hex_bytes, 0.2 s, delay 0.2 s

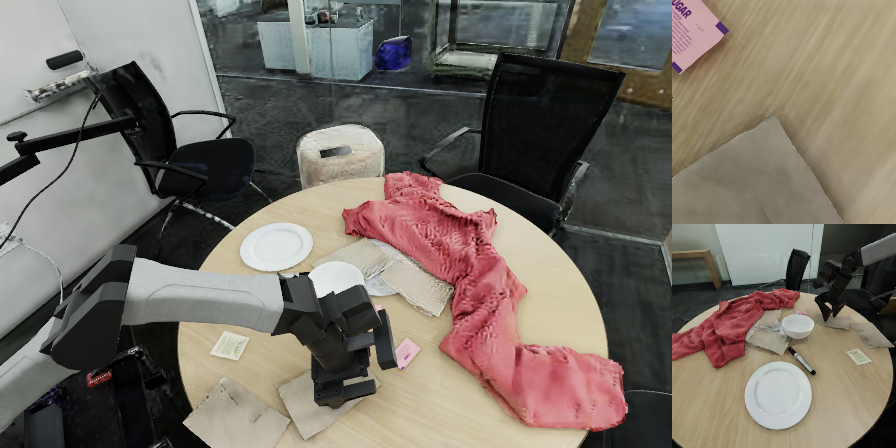R -57 672 358, 29 96 4, 5 3 -100, 67. Camera 689, -5 63 77, 100 8 0

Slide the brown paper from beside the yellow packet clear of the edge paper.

8008008008067F580210C
